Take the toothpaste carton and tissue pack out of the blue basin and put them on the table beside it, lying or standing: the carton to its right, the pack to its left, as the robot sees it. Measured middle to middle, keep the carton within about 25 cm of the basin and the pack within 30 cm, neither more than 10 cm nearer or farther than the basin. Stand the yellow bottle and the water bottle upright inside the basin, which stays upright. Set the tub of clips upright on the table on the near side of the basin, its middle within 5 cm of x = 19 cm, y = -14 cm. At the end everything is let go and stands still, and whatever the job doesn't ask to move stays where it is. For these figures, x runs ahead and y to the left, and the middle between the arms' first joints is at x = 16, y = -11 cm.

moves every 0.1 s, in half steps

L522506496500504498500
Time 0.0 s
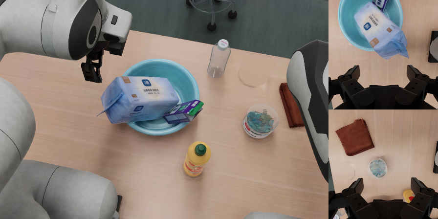C568 R582685330499600499478499402085e555600216 L459687357501600498478498402085e433600243

L544514493499506496500
L571522488496514493500
L592532483494518489500
L600540482491522486500
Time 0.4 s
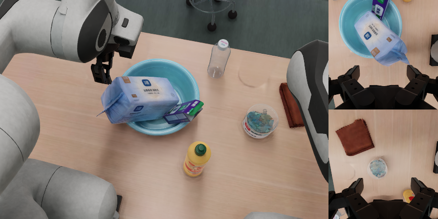C568 R582685330499600499478499402085e555600216 L465687356503600498473499404085e432600244

L603546483490526482500
L599548486488530480500
L597548484488532480500
L597548484488534480500
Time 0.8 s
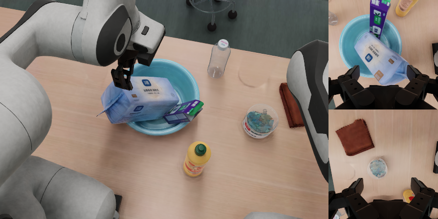C568 R582685330499600499478499402085e555600216 L481692353512599493459498409085e430598251

L599546486487534478500
L599542486487534478500
L598540488487534478500
L590536492488530482500
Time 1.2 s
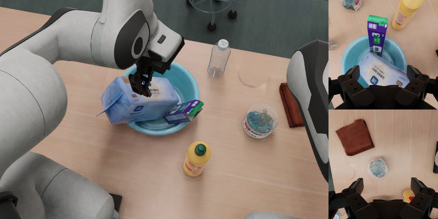C568 R582685330499600499478499402085e555600216 L493697351519597487446499416085e430595257

L585534495489526484500
L575532497489520486500
L565532499491516487500
L553530499492514491500
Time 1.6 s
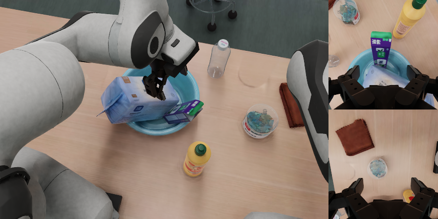C568 R582685330499600499478499402085e555600216 L503701349523596481437500422085e433594265

L545530499494512491500
L536528499494508493500
L530528498494506493500
L526526497494506493500
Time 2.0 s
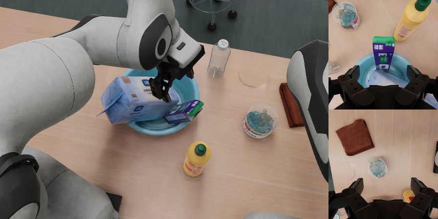C568 R582685330499600499478499402085e555600216 L507704348524595479434500425085e435593269

L524524497495506495500
L520524498497506495500
L520524498497504495500
L520526498497504495500
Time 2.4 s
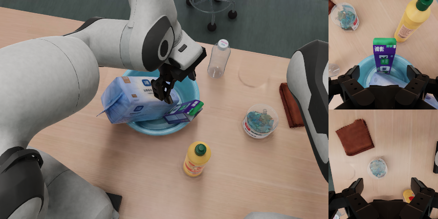C568 R582685330499600499478499402085e555600216 L509706348524595478432501426085e436593271

L518528496497502495500
L515524495497502496500
L513520495
L511516496
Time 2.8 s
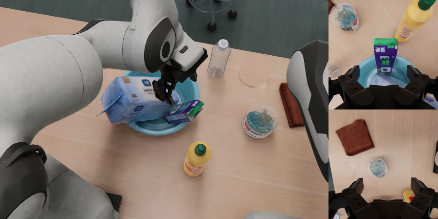C568 R582685330499600499478499402085e555600216 L509707348525594478432501426085e437593272

L509514496
L509514496
L509514496
L507514496
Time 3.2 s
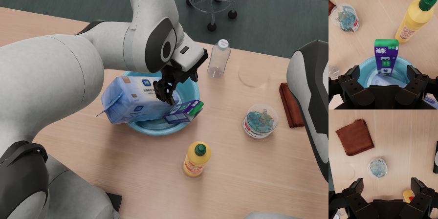C568 R582685330499600499478499402085e555600216 L510708348525594478432501427085e437593273

L505512497
L502508498
hold
hold
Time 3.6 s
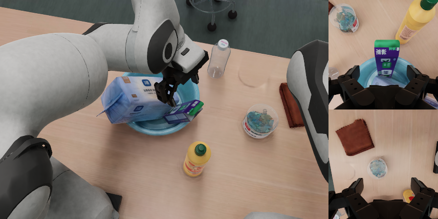C568 R582685330499600499478499402085e555600216 L511710347525594477432500427085e438592274

L500496500
L500496500
L500496500
L500496498
L500496498
L500496498
L500496498
L498496498
L502516491
L507536482500502498500
L507552476
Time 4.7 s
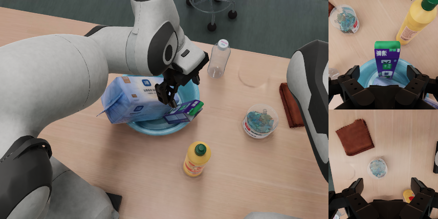C568 R582685330499600499478499402085e555600216 L512711346527594477432502427085e439592275

L507562474
L505554483498504502500
L508550488
L509544494
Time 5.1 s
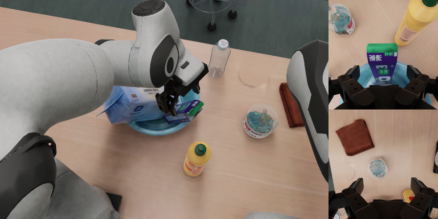C568 R582685330499600499478499402085e555600216 L512717343527593477431502428085e440592276

L511540496
L511538496
L509536494
L509532494
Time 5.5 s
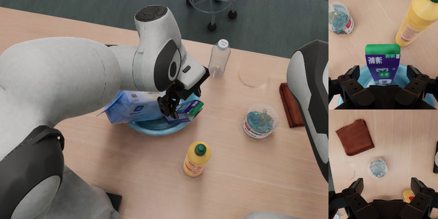C568 R582685330499600499478499402085e555600216 L513721343527593476431502428085e442592279

L507530496
L507528496
L507526496
L507524496
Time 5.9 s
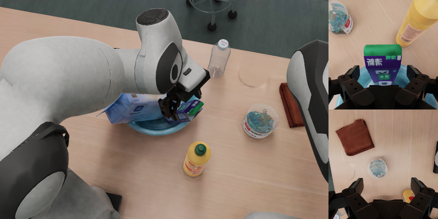C568 R582685330499600499478499402085e555600216 L514723342527593476431502428085e443592280

L505520497
L505518497
L504516499
L504516499
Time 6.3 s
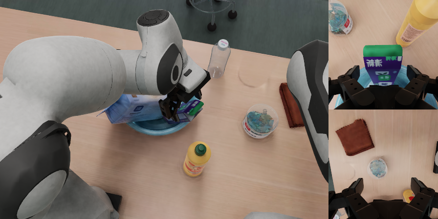C568 R582685330499600499478499402085e555600216 L514724342527593476431502428085e444593281

L504516499500500502460
L504514499500500502460
L502512500500500502460
L500506500500500500460
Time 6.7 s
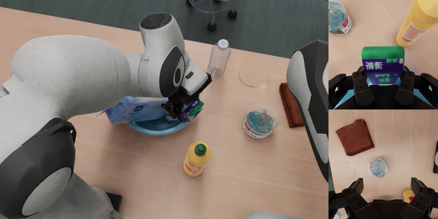C568 R582685330499600499478499402085e555600216 L514726341526594477430501428054e445593282

L498500502500500500460
L498500502500500500460
L498500502500500500460
L496500503500500500460
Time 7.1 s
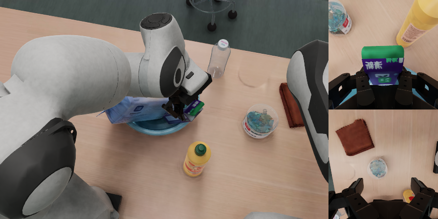C568 R582685330499600499478499402085e555600216 L515726341526594476430501428045e445593282

L496500503500500500460
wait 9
L502476498
L505454495
L512412487
L518372480
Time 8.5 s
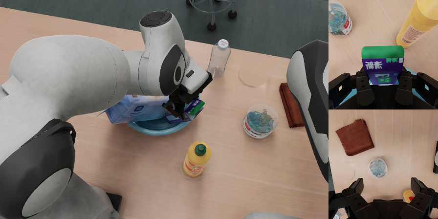C568 R582685330499600499478499402085e555600216 L515725342526593476430501428045e445593281

L523336475
L516360476
L509358474505496505490
L516380487498496502490
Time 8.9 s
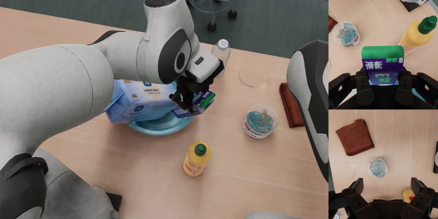C568 R582685330499600499478499402085e555600216 L520705339529592475429503429045e437593271

L529392500494496499490
L545416521489496494490
L559436537482496491490
L567462550475496487490
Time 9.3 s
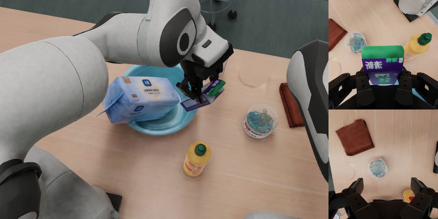C568 R582685330499600499478499402085e555600216 L526694342533590472430504429045e437593272

L575484558470498482490
L574510564469500480490
L569526568469502480490
L560540563472502481490
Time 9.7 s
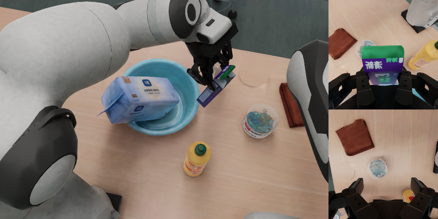C568 R582685330499600499478499402085e555600216 L534697351544581462431503428045e446593286

L553546559474502481490
L543552548476502484490
L534554538479502486490
L526550525483502489490
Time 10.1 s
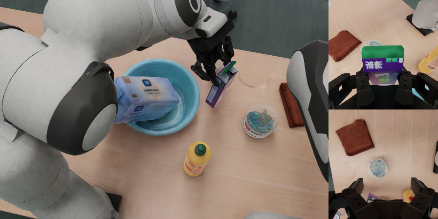C568 R582685330499600499478499402085e555600216 L539709358550573454431501427045e456597300

L524546516488502492490
L520534506493502495490
L519524502
L517514503
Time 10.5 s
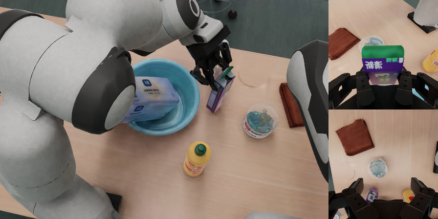C568 R582685330499600499478499402085e555600216 L539718359551571451431500428045e461601307

L517510505
L517506503
L517502503
L519500502
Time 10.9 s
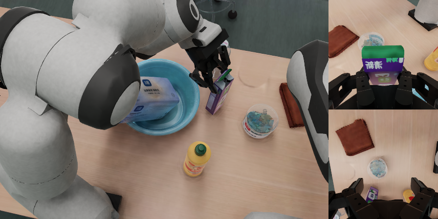C568 R582685330499600499478499402085e555600216 L539722360551571451431500428045e462602309

L519498502
L519498502
L519496502
L519496502
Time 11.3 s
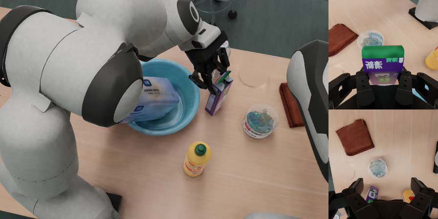C568 R582685330499600499478499402085e555600216 L539724360551571451431500428045e463603310

L519496502
L519496502
L519496502
L519496502
L519496502
L516496501
L514496499
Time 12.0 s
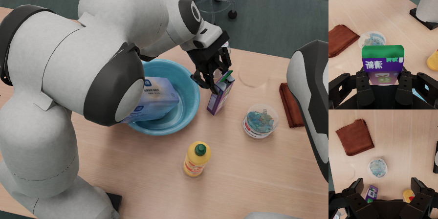C568 R582685330499600499478499402085e555600216 L541724360552570451431501428045e463603311

L508496500
L504496499
L502496498
L500496498
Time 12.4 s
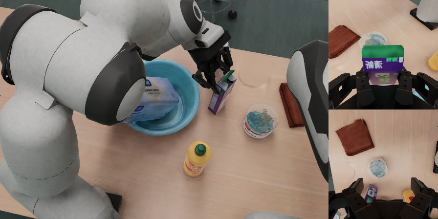C568 R582685330499600499478499402085e555600216 L542724360552570451430501428045e464603311

L500496498
hold
L498496498
L498496500
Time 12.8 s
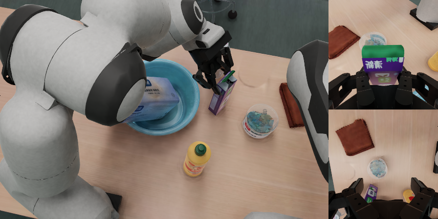C568 R582685330499600499478499402085e555600216 L542724360551570451430501428045e464603311

L498496500
L498496500
L496496501
L496496499498500502525
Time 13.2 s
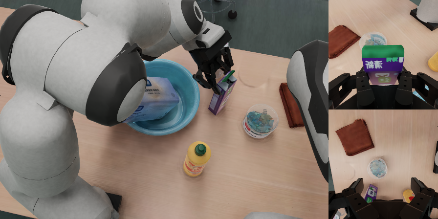C568 R582685330499600499478499402085e555600216 L542724360552570451431500428045e464603311

L498496498498500502525
L498496498500502500525
L497498496500502500518
L497498496500502500507
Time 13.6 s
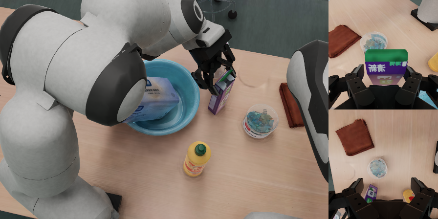C568 R582685330499600499478499402085e555600216 L542724361552570451431500427070e464603311

L497500495
L497500495
L497500495
L495500495
L495500497
L495500497
L495500497
R478506502498504502500 L486486509
R456512505499506504500 L473470520
R426518509497512507500 L462454532
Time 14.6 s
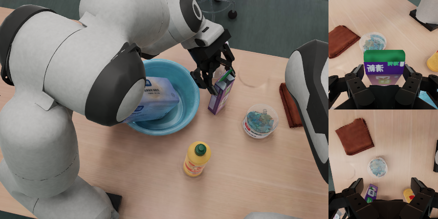C568 R581685331499600499478499403085e555600216 L541723360551570450431500428070e464603311

R406526511494516511500 L455440542
R396532511493520514500 L452434546
R396536511491524516500 L453432548
R398538511489528518460 L450436545500502508500
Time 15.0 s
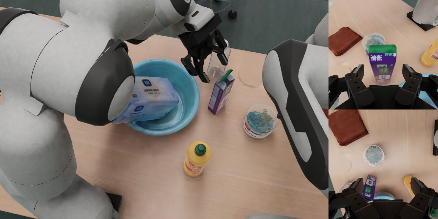C568 R566688332493600497468495405085e555600217 L534714367551570450430501428070e459601309

R400538512489530518460 L446442544501506514500
R401538514489532518460 L437450541500510520500
R402538518490532520460 L431458541501514524500
R400538518490534520468 L426470536500516529460
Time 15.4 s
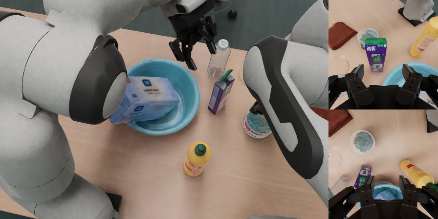C568 R551691333482598495455487412039e556598221 L523706372541575448426494433069e457600308

R400536518490536522475 L425478532500516531460
R400536518490536522487 L426490527500516531460
R400538518490538522500 L428498525501516533467
R401538516488538521500 L429508521501518533481
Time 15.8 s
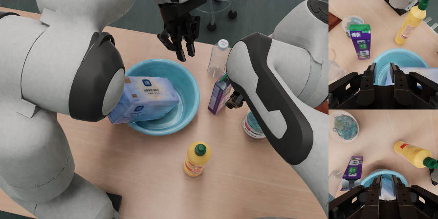C568 R537695336470595495442478422020e557596225 L511704374524580445422483440023e456600309

R401538514488538521500 L433514520501518533494
R401540514488536521500 L435522519501518533500
R403540516488536521500 L439528521500518531500
R405544515490536520500 L441534520500518531500
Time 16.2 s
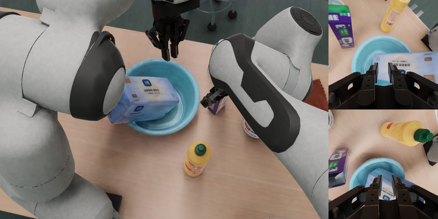C568 R522698338459591496432467434020e557595230 L500705375506583445420471448020e456601309

R406548517490536520500 L442538518498516531500
R410554518489534518500 L446542517498516531500
R412558520489532517500 L448544515500516529500
R423564522489528515500 L454544515499514527500
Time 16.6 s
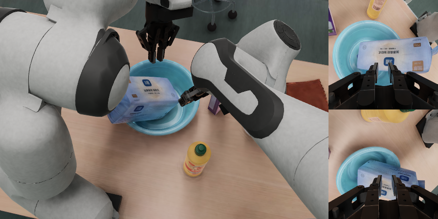C568 R510703340450587500427458446020e557594236 L491709375491583445420461454020e457602311

R433568524490526512500 L456544513501514524500
R448566523492520510500 L464542512500510520500
R456562525492518510500 L467542509500508518500
R464552524493512507500 L475542507501506514500
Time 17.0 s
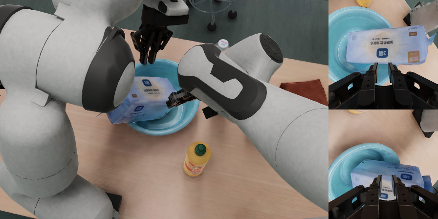C568 R502712342445584502424452457020e556593246 L484714376479582446422453459020e459603313

R468546525497510507500 L479540506500506512500
R474538524499506506500 L485540505502506510500
R475534519501504504500 L489538506502504508500
R479530517 L495536507504504507500
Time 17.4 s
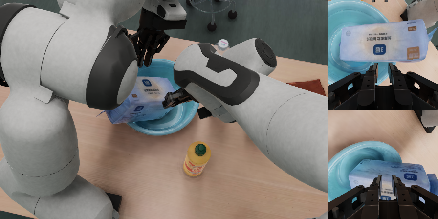C568 R499717344444583503424449460020e556593253 L481717376475580446423450461020e460604315

R480528514500504502500 L496536509503504505500
R482526514 L498534509503504505500
R486526513 L500534508503502505500
R488526511 L500534508503502505500
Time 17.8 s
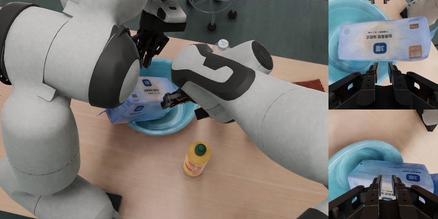C568 R498719344444582503423449462020e555593255 L481718376473580446423449462020e461605315

R488526511501502504500 L500536508
R488522511 L500532508
R490518510 L502528508
R490514510 L502524508
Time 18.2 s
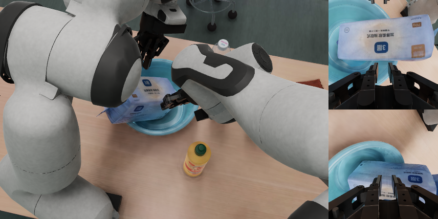C568 R498721344443582503423448462020e555593257 L481720376473580446423448462020e461605316

R490512512 L502520508
R490510512 L501518506
R490510512 L501512504
R491510508 L500506502
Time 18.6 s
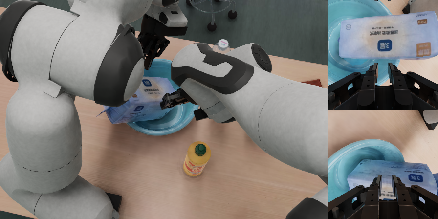C568 R498721345442582504424448462020e555593259 L481723376471580447424447462020e462606317

R493510506
R496506503
L498496502
L500496502
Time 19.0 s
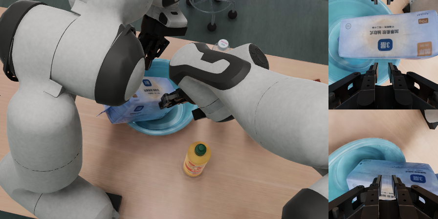C568 R497723346442582504424448462020e554594261 L481723376471580447424447462020e463606317

R502496500
R502496498
R502496498
R502496498
R502496498
R502496498
R502496498
R502496498
R502496498
R502496498
R502496498
R490512490502502500500 L490514492500502498500
R478530482502504500500 L481532486498504498500
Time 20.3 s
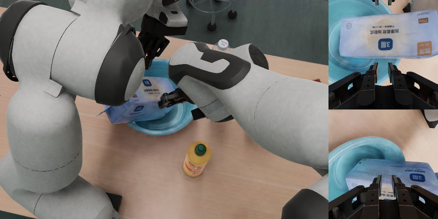C568 R496722346442581505424447463020e554594261 L481723377471580447424448462020e462606317

R469548476500504498500 L471548477498506498500
R467560470497504496500 L464558475497506496500
R475560477495502497500 L467554476497506496500
R478560484 L467548480497504496500
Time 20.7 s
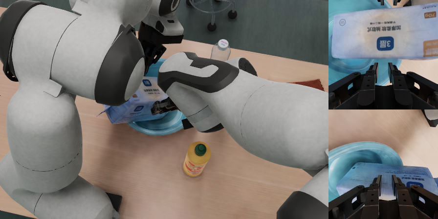C568 R491726343442581508423448464020e552594262 L478728374470580448424447463020e462606317

R482554493 L470542484497504496500
R484546499 L475536487497504496500
R483538508 L479530488497504496500
R480530512 L483528487497504496500
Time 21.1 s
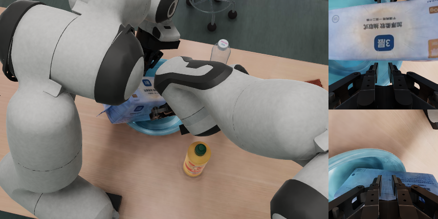C568 R490731341442582507422448464020e551595266 L476732372470580448424447463020e462606317

R479524519 L489522486497504496500
R480522522 L492518483497504496500
R482520524 L496516482497504496500
R484520524 L498514480499504496500
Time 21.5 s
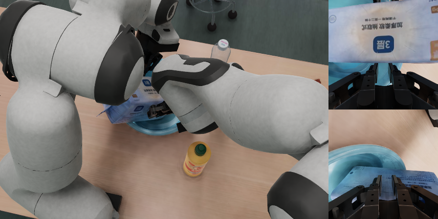C568 R488732342442581507422448464020e550595269 L476733371470579447424447463020e462606317

R486520521 L500512482
R488520519 L500510482
R491520514 L499506484
R492520512 L497506486
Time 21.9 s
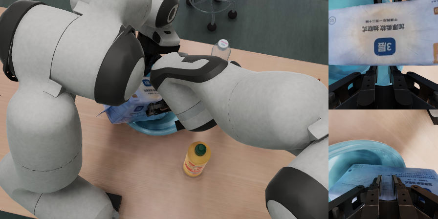C568 R487732344442581507423448464020e550596270 L476734370469579448423447464020e462606317

R494520509 L497504486
R494520509 L497504486
R494520509 L497504486
R494518509 L497504486
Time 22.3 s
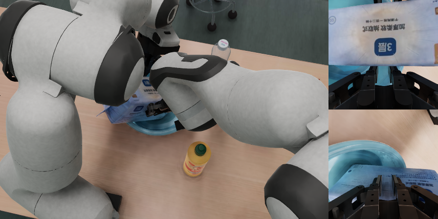C568 R487732344442581507423447465020e550596271 L476735370470580448423447464020e462606317

R496516511 L497502486
R498510511 L498500488
R500504510 L498500488
R502500512 L498500488
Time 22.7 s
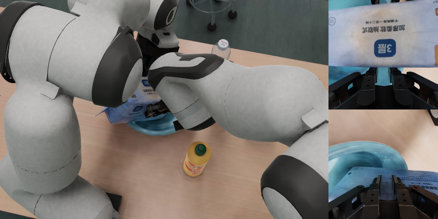C568 R486735344442581505423447465020e549597273 L476735369470581449422449464020e462605316

R502498512 L498500490
R502496510 L498500490
R504496509 L498500492
R504496507 L498500492
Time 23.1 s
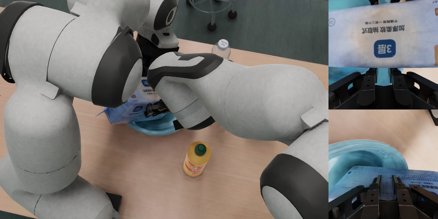C568 R486735344442582505423448464020e549597274 L476735369470581449422449464020e462605316

R504496507 L498500492
R504496507 L498500492
R504496507 L498500492
R504496507 L498500492
R504496507 L498500492
R504496507 L498500492
R503496505 L498500492
R503496505 L498500492
R503496505 L498500492
R503478505 L498480492
R503458505 L498462492
R497424513505500497500 L489428496499496496500
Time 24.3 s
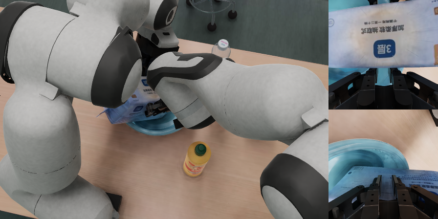C568 R487734345444582504422449463020e550597273 L476734370470581449422449464020e461605315

R487392517509498494500 L480394500503492493500
R467370529513494491500 L459374510505486487500
R452360536516490489500 L440366516509484482500
R439374539518488488500 L426380519510482480500
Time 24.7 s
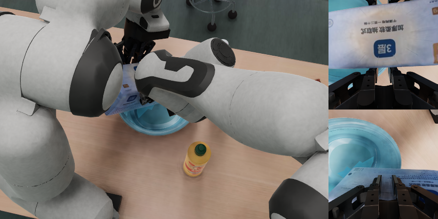C568 R482721350450586507421457456020e551595266 L470719375478585453421456457020e454600308

R435392542518486486500 L420400520512480477500
R437418539518486486500 L424428518512480477500
R439438539515486485500 L428448519510480478500
R439462539515486485500 L435470519512480477500
